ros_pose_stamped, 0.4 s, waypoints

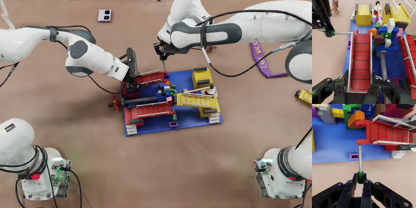R 499 -9 119, -10 24 -97, -14 96 25, 17. L 369 105 112, 9 -52 -85, -99 -15 -1, 52. Camera -94 15 1027, 35 1 -94, 1 -100 -1
right_pose: {position: {x: 0.4986, y: -0.0094, z: 0.1186}, orientation: {x: 0.076, y: -0.989, z: -0.123, w: 0.042}}
right_gripper: {position: 0.0170}
left_pose: {position: {x: 0.3690, y: 0.1054, z: 0.1125}, orientation: {x: 0.729, y: -0.627, z: 0.211, w: 0.175}}
left_gripper: {position: 0.0520}

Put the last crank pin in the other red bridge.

right_pose: {position: {x: 0.5005, y: -0.0089, z: 0.1208}, orientation: {x: 0.082, y: -0.988, z: -0.124, w: 0.048}}
right_gripper: {position: 0.0004}
left_pose: {position: {x: 0.3683, y: 0.1076, z: 0.1125}, orientation: {x: 0.729, y: -0.627, z: 0.211, w: 0.175}}
left_gripper: {position: 0.0119}
